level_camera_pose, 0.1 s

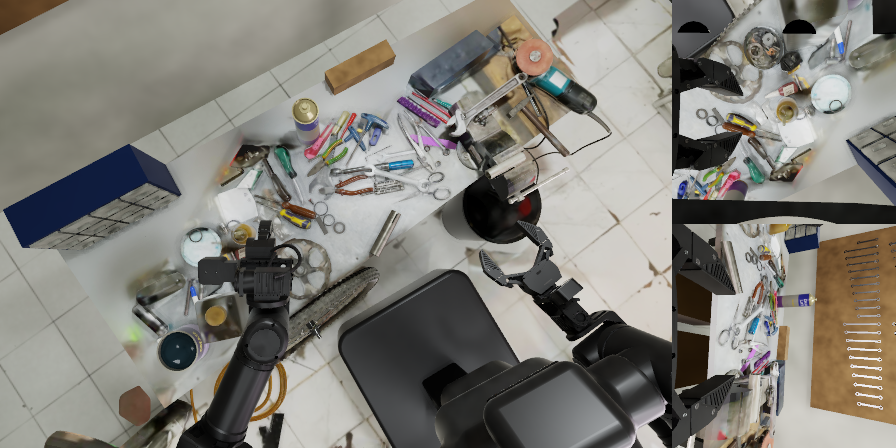R 391 955 71, -58 28 76, 79 -3 61, 108. L -155 913 43, -8 96 27, 4 -27 96, 56. Camera 1110, 0 100 9, 100 0 0
R598739268442528576579497561108 L461728261492596527504473596056

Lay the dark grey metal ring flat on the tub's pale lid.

L469732262493597524510477597056
